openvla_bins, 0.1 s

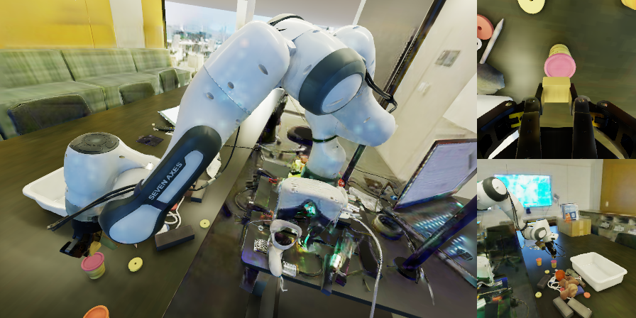R -391 230 506, -42 76 50, -15 49 -86, 33. Camera 634, 15 -84 -53

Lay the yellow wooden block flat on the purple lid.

127 131 129 128 128 128 0
